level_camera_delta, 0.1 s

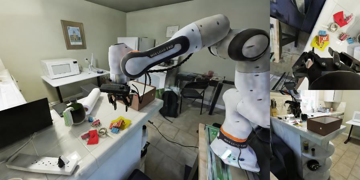R -72 359 511, 2 100 -2, -98 2 22, 64. Camera 471, 1 42 91, 100 -2 0

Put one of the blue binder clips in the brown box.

R481506477501507502499
